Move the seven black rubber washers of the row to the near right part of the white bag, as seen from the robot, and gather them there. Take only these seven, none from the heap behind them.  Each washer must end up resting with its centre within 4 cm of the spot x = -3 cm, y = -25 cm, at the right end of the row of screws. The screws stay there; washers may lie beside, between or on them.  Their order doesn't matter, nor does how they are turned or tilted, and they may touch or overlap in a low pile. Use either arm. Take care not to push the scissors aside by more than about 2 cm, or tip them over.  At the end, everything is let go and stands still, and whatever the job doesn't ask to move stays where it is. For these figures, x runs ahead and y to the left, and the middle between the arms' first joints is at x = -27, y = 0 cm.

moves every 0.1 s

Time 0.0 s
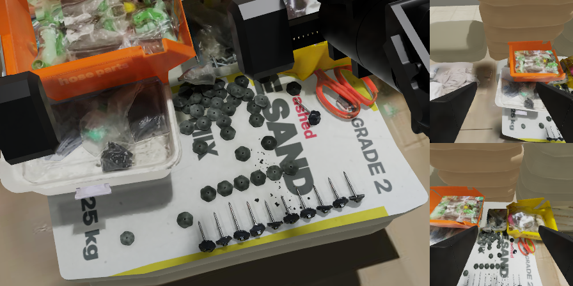C570 R521605326476566572595499532087 L442606297477566571596502529086

R500502500500499499500
R499507502499498497500
R499514503497496493500
R498521504496493490500
R498526504496490487500
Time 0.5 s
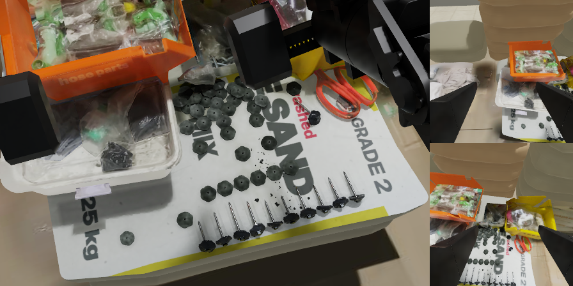C570 R521612327478571567591491539086 L442606297477566571596502529086

R498534504494487485500
R499539504493485483500
R499542502492483482500
R499545500491481482500
R500548497490479482500
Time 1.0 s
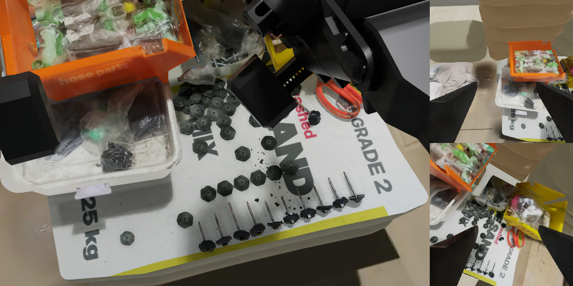C570 R521632327484584551570474566086 L442606297477566571596502529086

R501549495490477482500
R502549492489476482500
R502548489489474483500
R504547487488474485500
R504546484488474486500
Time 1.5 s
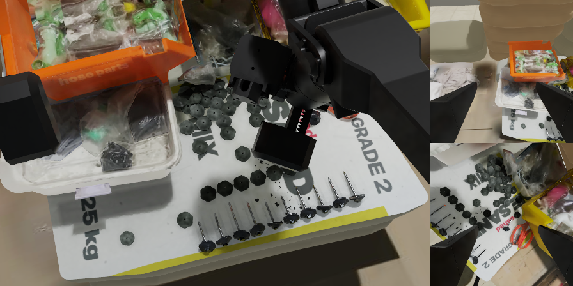C570 R523656321491596527526476594086 L442606297477566571596502529086

R505543484488475488500
R505540482488475490500
R505535482488477492500
R505531482489478493500
R504527483491481495500
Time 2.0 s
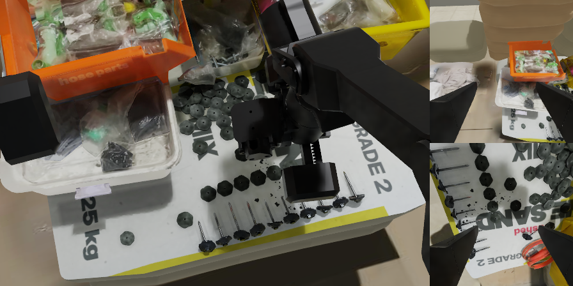C570 R526672312498600506487493599086 L442606297477566571596502529086

R504523484492483496500
R503517488493487497500
R503512490495490498500
R501507494497494499500
R500503498
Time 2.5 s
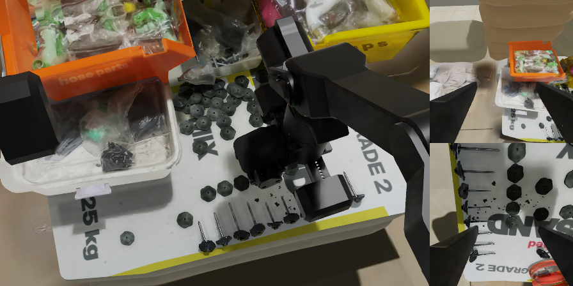C570 R528680306502600495467505594086 L442606297477566571596502529086

hold
hold
hold
hold
R500502501500500500460
R500504502500500500460
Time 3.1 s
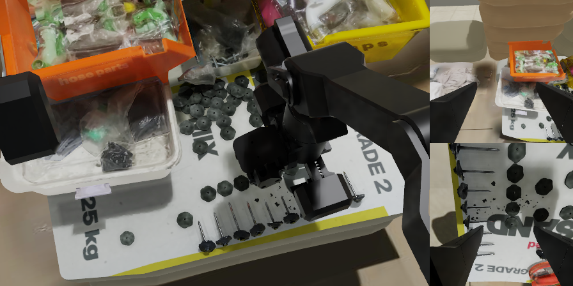C570 R528681306502600495466505594061 L442606297477566571596502529086

R500505503500501500460
R499505503500500501481
R499504503
R500504503
R500504502
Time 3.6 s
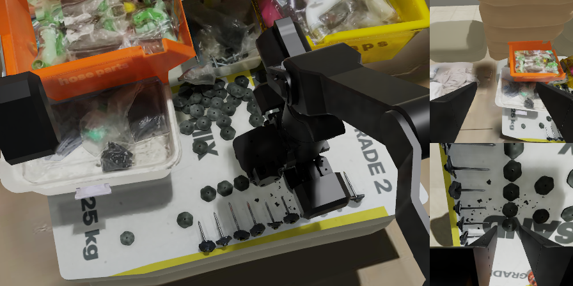C570 R528683308502600495467505594031 L442606297477566571596502529086

R500503502
R499503502
R500504501
R499505500
R500505499
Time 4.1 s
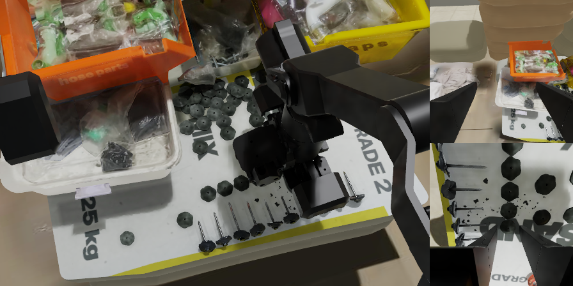C570 R528685308502600495467505594031 L442606297477566571596502529086

R500505499
R500504500
R500502500
hold
R500502498
hold
hold
R500502499
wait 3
R500502499
hold
hold
R500502499
R500501499500500500477
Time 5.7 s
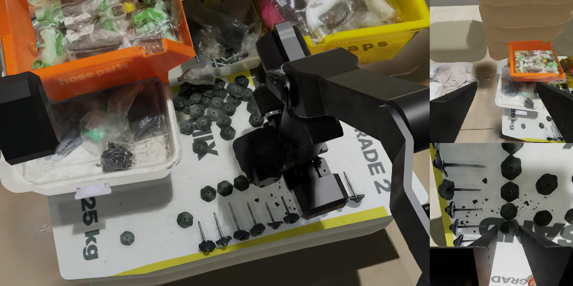C570 R528685308502600496466504594024 L442606297477566571596502529086

R500502499500500500477
R500498500500501500490
R500500499499501500495
R500500499499500500495
R500501499500499500495
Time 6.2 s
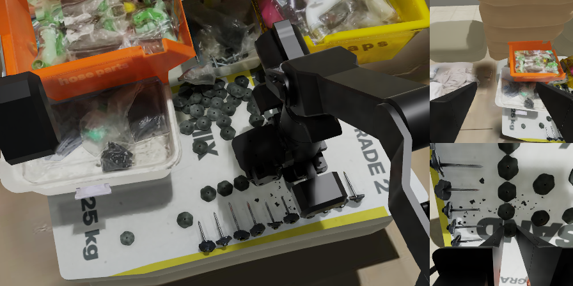C570 R527685309502600496467504594013 L442606297477566571596502529086

R500494499
R500489499
R500485500
R500489500
R500495501
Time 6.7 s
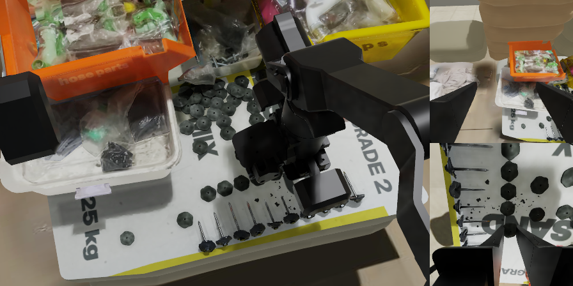C570 R527681308502600495466505594013 L442606297477566571596502529086

hold
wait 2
R509498499
R532495497
R555492491
R566490483
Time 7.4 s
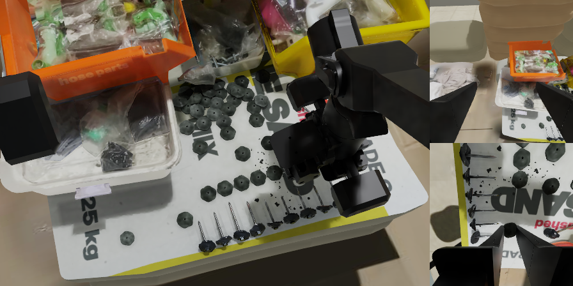C570 R542679307501600496467504594013 L442606297477566571596502529086

R559491479
R538494483
R516498492
R503500498
hold
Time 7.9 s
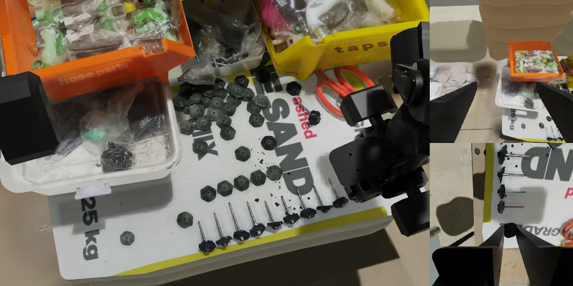C570 R555676301500600495466505594013 L442606297477566571596502529086

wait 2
R500504499
R500506501
R501508500
R501507500
R502506500
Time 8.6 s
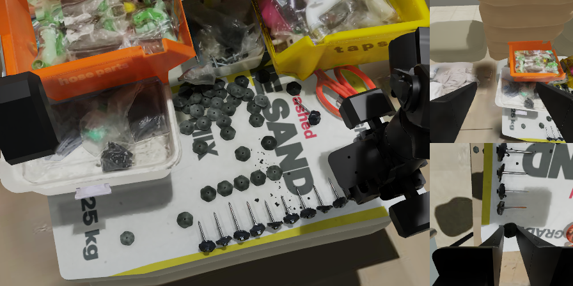C570 R555679301500600496466504594013 L442606297477566571596502529086

R501506500
R501506500
R500505500
R501505500
R501505500
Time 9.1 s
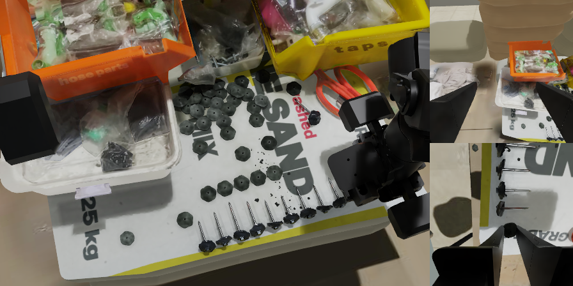C570 R556682301500600496466504594013 L442606297477566571596502529086

R501505500
R501505500
R501505499
R500505499
R500505500
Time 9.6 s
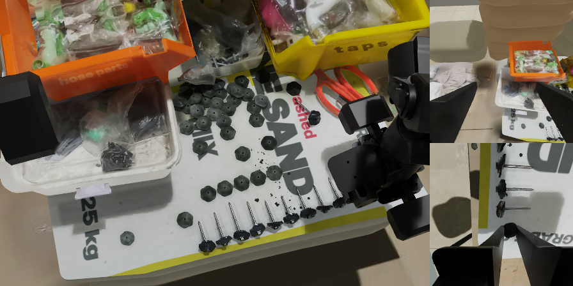C570 R556684301500600496466504594013 L442606297477566571596502529086

R500505500
R500502500
hold
hold
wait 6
R500500501500500500518
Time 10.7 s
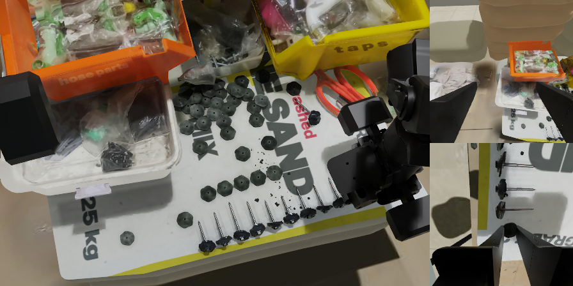C570 R556685301500600495466504594016 L442606297477566571596502529086

R500500500499500500518
R500493501500500500512
R500487501
R500485500
R500485500
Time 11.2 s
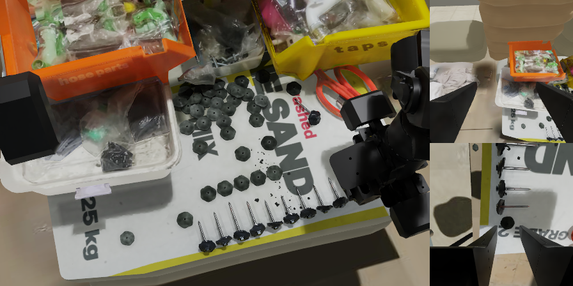C570 R556680302500600495466505594031 L442606297477566571596502529086

R501485500
R501485500
R500490501
R499497500
hold
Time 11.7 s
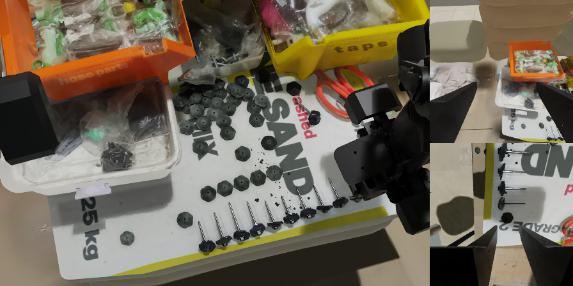C570 R556676302500600495466505594031 L442606297477566571596502529086

hold
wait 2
R494501504
R475504510
R451508516
R433512515
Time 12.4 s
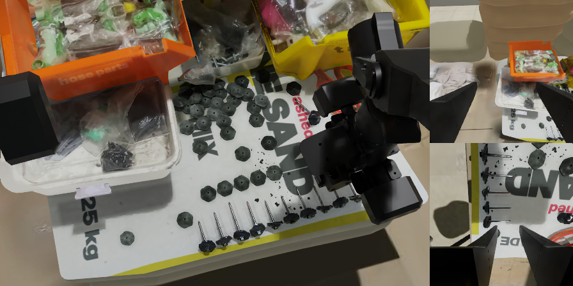C570 R543678306501600495466505594031 L442606297477566571596502529086

R428513509
R435512502
R456509498
R482504499
R497501500
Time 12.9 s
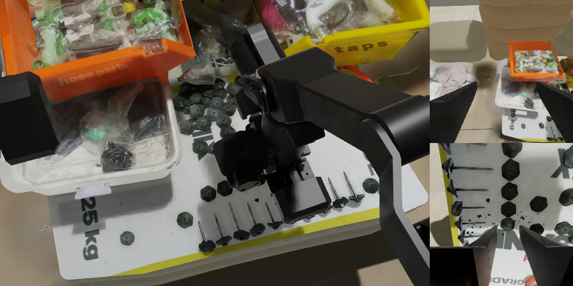C570 R522683306502600496466505594031 L442606297477566571596502529086

hold
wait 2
R500502499
R500503499
R500505499
R499505500
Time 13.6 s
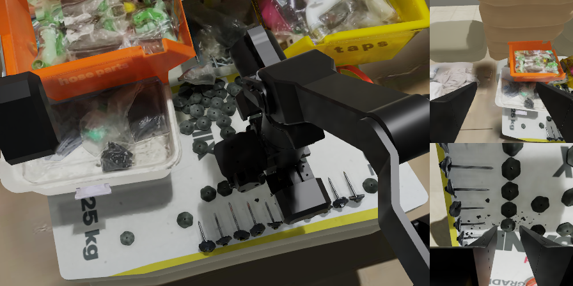C570 R522684306502600496466505594031 L442606297477566571596502529086

R500505500
R499505499
R500504499
hold
hold
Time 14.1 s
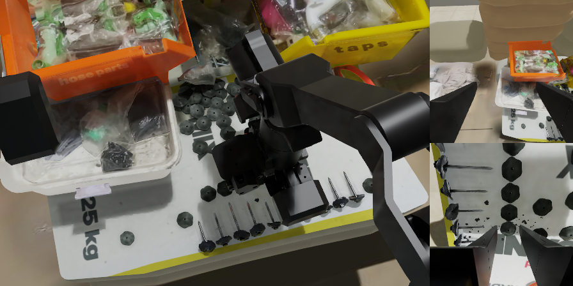C570 R521685306502600496466505594031 L442606297477566571596502529086

hold
hold
R501500500500501500477
R500500500500500500477
R500500500500500500490
R500500500500500500495
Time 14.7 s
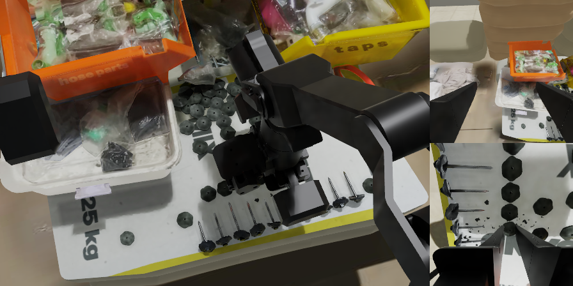C570 R522685306502600496466505594013 L442606297477566571596502529086

R500500500500500500495
R500500501500500500495
R500494501
R499487500
R499484500
R500490500
R501496500
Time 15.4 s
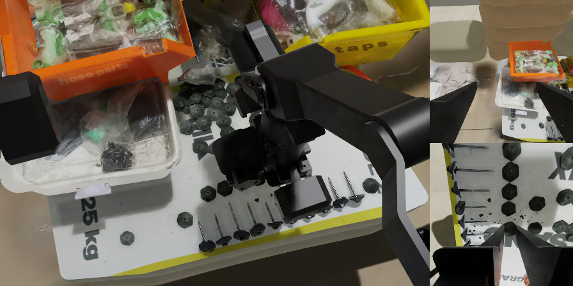C570 R522681306503600495466505594013 L442606297477566571596502529086

hold
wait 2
R507500502
R528501506
R553502509500500500504
R568502506
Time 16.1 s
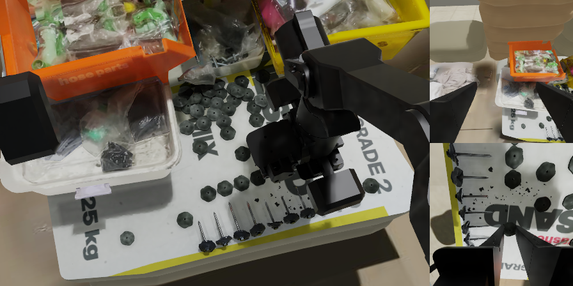C570 R532681308502600495467505594013 L442606297477566571596502529086

R572502499500500500490
R562502493
R540501493500500500504
R516501497
R503500499
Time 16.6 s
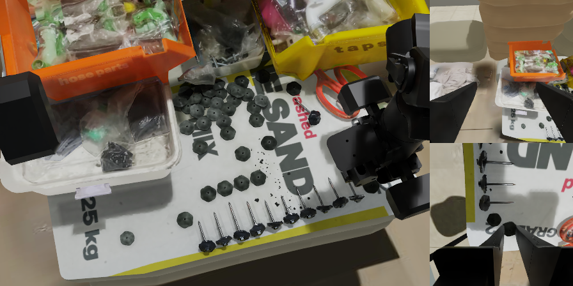C570 R556682307500600495467505594013 L442606297477566571596502529086

R499500500500500500490
hold
R500501499500500500504
hold
hold
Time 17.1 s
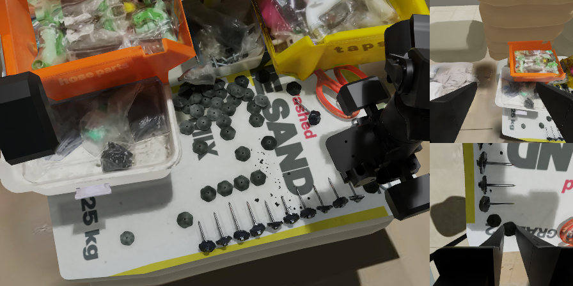C570 R555682307500600495467505594013 L442606297477566571596502529086

R500500500500500500490
hold
R500501500500500500504
R500503500
R500505500
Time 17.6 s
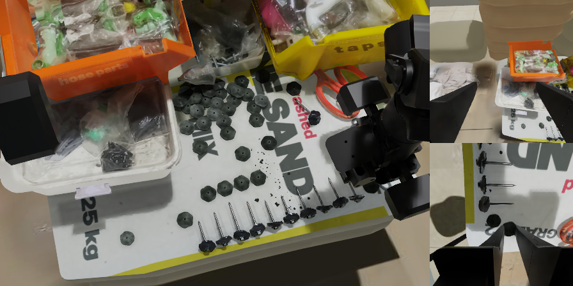C570 R555682307500600495467504594013 L442606297477566571596502529086

R500506500500500500490
R500505499
R500503499499500500504
hold
hold
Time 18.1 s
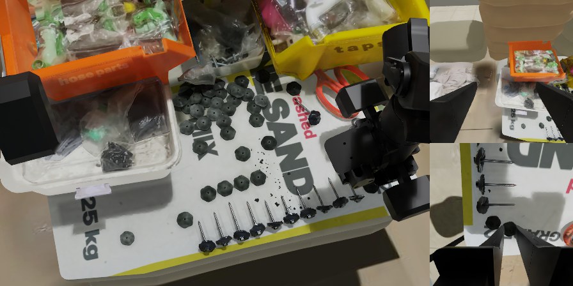C570 R555684307500600495467505594013 L442606297477566571596502529086

hold
R500500500500500500490
hold
R500500500500500500504
hold
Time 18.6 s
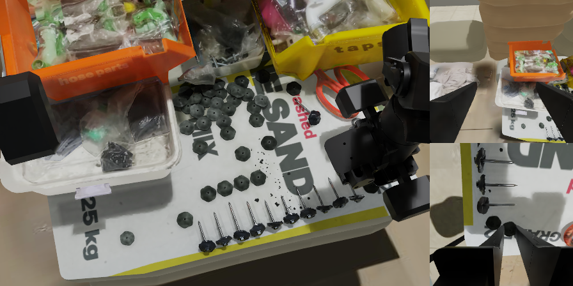C570 R555684307500600495467505594013 L442606297477566571596502529086

hold
hold
R500499500500500500518
R500499500500500500518
R500494500500500500511
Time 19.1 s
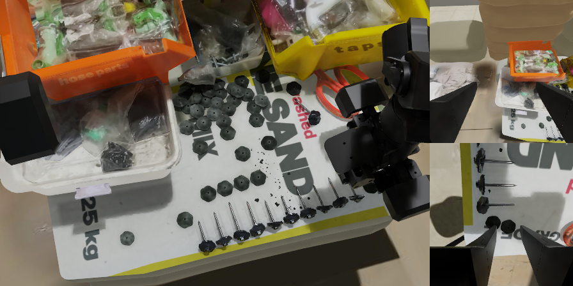C570 R555683307500600495467505594032 L442606297477566571596502529086

R500489500
R500491500
R500497499
hold
hold
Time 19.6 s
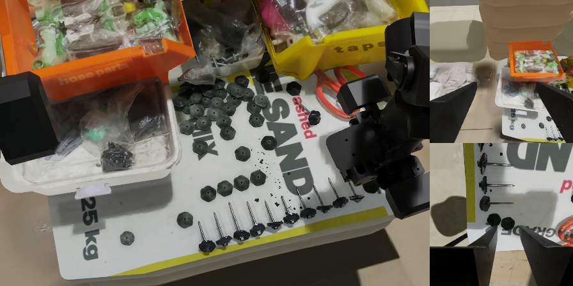C570 R555681307500600495467505594030 L442606297477566571596502529086

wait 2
R495500501
R480500504
R461501506
R445502504
R436502501
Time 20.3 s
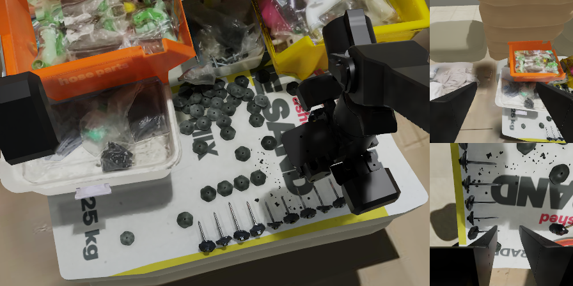C570 R539681309501600495466505594030 L442606297477566571596502529086

R433503495
R438503490
R450502488
R469501491
R487500496
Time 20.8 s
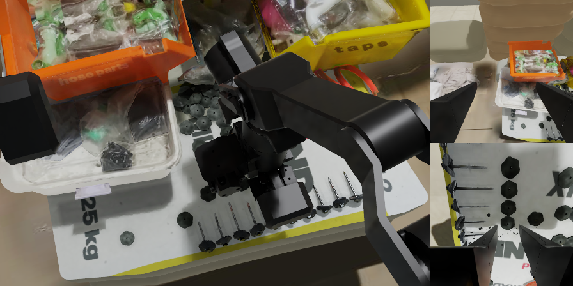C570 R516682304503600496467505594030 L442606297477566571596502529086

R498500499
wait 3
R500502500
R499504500
R499506499
R500505499
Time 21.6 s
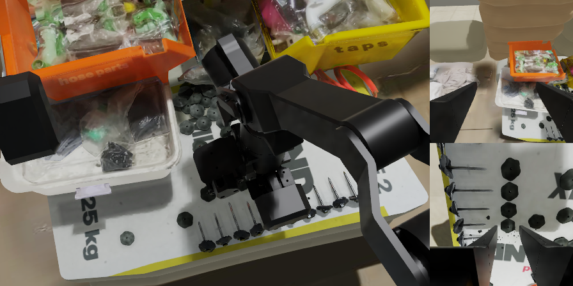C570 R516684304503600496467505594030 L442606297477566571596502529086

R500505500
R500505500
R500504500
hold
hold
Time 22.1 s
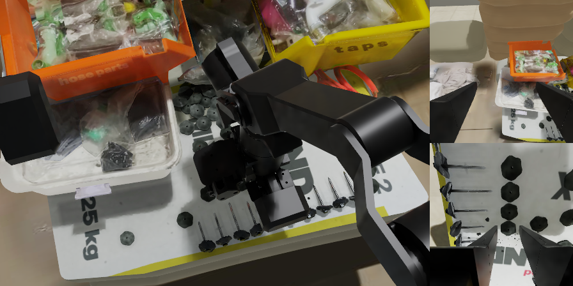C570 R516685304503600496467505594030 L442606297477566571596502529086

hold
hold
R499500500500500500477
R500500499500500500477
R500500500500500500491
hold
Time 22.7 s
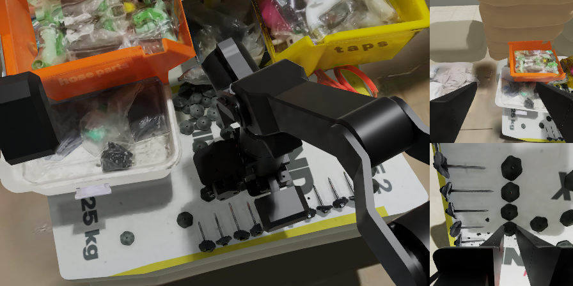C570 R516685304503600496466505594013 L442606297477566571596502529086

R500499500500500500495
R500500500500500500495
R500494500
R500487500
R499484501
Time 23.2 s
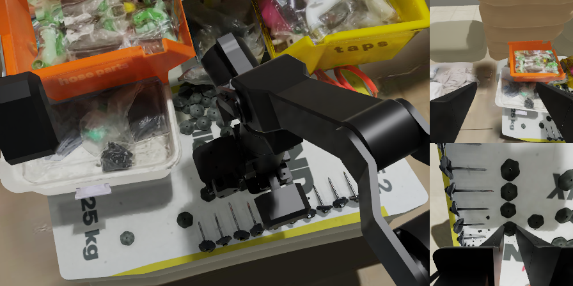C570 R516682304503600495466505594013 L442606297477566571596502529086

R500490500501500500504
R500496500
R500500500500500500490
hold
R500500500500500500504
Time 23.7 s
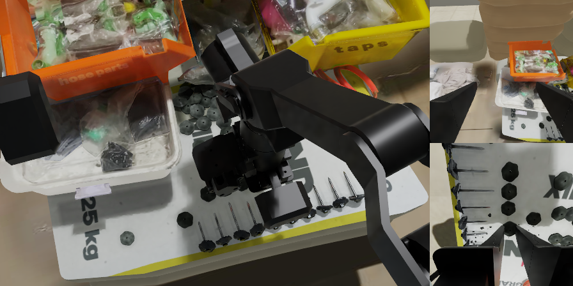C570 R516681304503600496466505594013 L442606297477566571596502529086

hold
R508500503
R528501510500502500490
R553502514500504500490
R569502513500505500504
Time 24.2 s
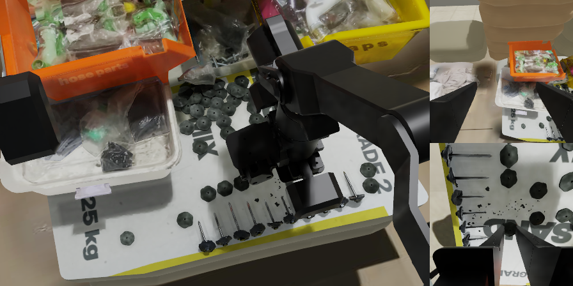C570 R529681308502600495470505595013 L442606297477566571596502529086

R573502506500505500500
R564502500500504500500
R542501497500503500490
R517501498
R503500500500500500504
